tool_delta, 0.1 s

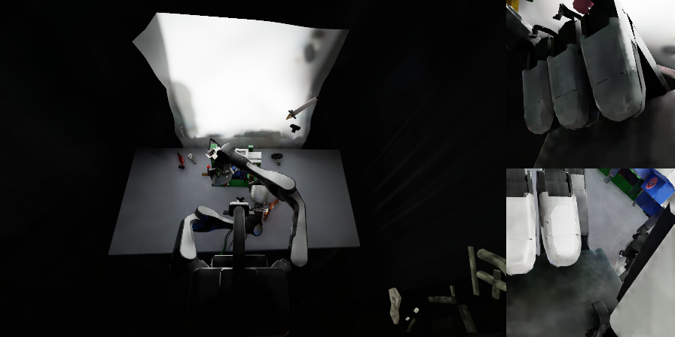R -141 1132 691, 13 57 81, 16 -82 55, 89, tips 34 133 70, 39 17 79, 26 76 4, 40 74 -8, 53 73 -26. L 56 1242 626, 37 64 68, 18 -77 62, 21, tips 37 -97 70, 36 -49 71, 20 -73 12, 33 -72 -2, 47 -71 -16. Camera 1301, 2 86 51, 100 -2 0

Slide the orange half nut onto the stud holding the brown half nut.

R500500500500500500505i500500500m500500500 L496494480503501502509i500500500
